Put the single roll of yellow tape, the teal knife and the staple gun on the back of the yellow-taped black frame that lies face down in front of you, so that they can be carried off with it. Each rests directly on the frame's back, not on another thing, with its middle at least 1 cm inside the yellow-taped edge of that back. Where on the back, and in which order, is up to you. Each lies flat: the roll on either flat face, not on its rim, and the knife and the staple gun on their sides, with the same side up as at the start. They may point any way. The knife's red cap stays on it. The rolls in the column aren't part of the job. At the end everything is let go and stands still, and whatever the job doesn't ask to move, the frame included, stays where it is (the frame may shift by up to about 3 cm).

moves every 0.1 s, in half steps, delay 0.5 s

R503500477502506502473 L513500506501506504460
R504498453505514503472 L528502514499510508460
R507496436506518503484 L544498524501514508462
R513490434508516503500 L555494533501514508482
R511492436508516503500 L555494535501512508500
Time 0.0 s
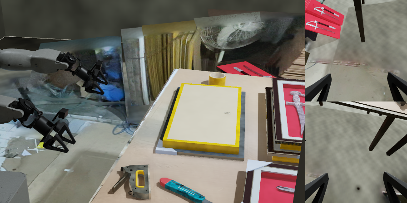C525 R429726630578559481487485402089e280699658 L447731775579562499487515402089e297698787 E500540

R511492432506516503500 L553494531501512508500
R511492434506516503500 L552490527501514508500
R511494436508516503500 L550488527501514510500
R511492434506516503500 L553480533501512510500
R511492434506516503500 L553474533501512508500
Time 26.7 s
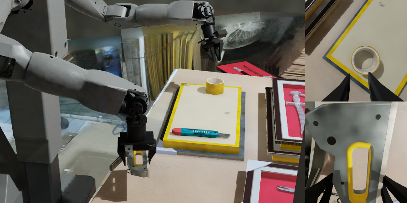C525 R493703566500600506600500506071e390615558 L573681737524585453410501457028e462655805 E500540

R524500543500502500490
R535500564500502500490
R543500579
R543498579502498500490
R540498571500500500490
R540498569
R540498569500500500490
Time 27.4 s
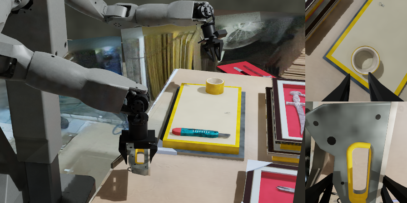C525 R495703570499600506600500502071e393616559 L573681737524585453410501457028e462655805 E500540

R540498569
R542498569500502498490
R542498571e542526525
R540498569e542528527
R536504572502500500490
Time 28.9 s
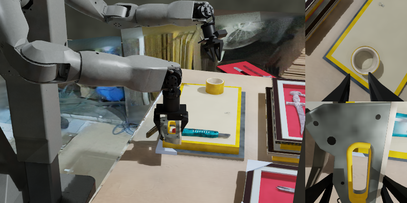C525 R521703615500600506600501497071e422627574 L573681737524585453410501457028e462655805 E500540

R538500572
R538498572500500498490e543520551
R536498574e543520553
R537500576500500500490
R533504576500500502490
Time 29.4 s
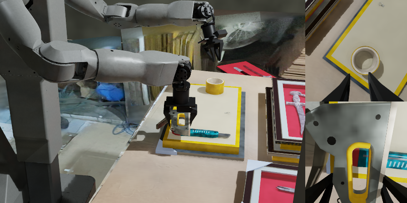C525 R529703631500600506600501494071e433630583 L573681737524585453410501457028e462655805 E500540

R537500576
R540494573
R538506570
R533520566
R521540550
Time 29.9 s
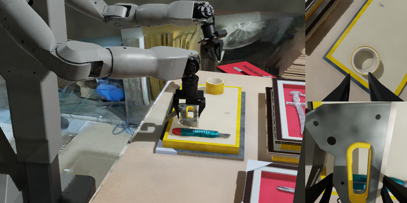C525 R538703646500600505600501493071e443633594 L573681737524585453410501457028e462655805 E500540

R511554533
R500552516
R495542505
R498522502500500500516
R501508504500500500516
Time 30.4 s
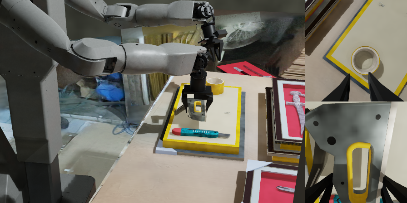C525 R546705660500600506600500492071e451635607 L573681737524585453410501457028e462655805 E500540

R498508502500500500515
R494512503
R492516503
R492516503
R494510503
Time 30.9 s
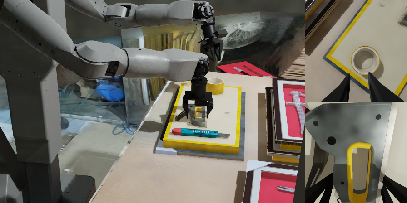C525 R547712663500600506600500492077e452639612 L573681737524585453410501457028e462655805 E500540

R496484503
R496458501
R489428495
R486406484
R478408471
R469422466
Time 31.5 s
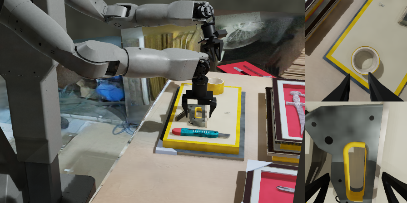C525 R548711663501600506600500492085e453638611 L573681737524585453410501457028e462655805 E500540

R463444469
R464458475
R480478485
R493492493
hold
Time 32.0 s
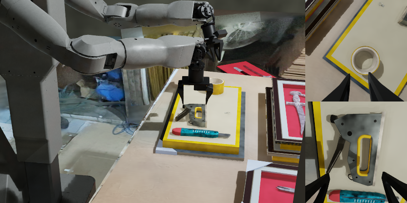C525 R544695662501600506600500493085e451632604 L573681737524585453410501457028e462655805 E500540

hold
hold
hold
hold
hold
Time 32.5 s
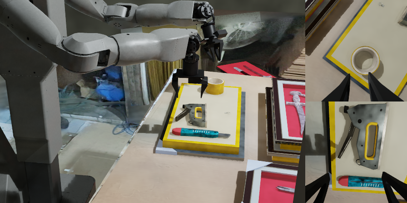C525 R538688658501600506600500492085e447628596 L573681737524585453410501457029e462655805 E500540

hold
hold
hold
hold
hold
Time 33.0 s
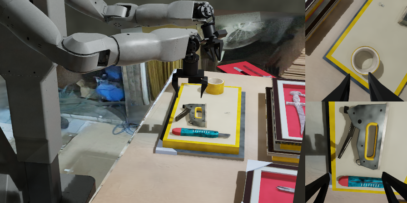C525 R538688658501600506600500492085e447628596 L573681737524585453410501457029e462655805 E500540

hold
hold
hold
hold
hold
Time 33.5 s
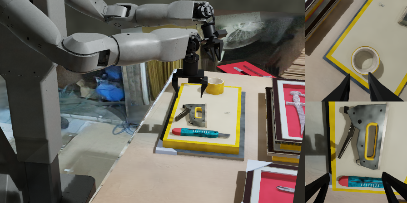C525 R538688658501600506600500492085e447628596 L573681737524585453410501457029e462655805 E500540

done
